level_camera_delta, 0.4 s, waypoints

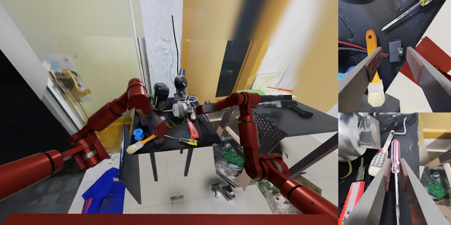R 213 450 584, -17 73 66, 97 1 24, 14. L -53 452 387, 18 97 14, 62 0 -79, 40. Base. Head 0 37. Camera 513, 0 61 79, 100 0 0

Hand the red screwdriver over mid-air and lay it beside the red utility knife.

R503522530499510499486 L500505498499500500501 B500500501
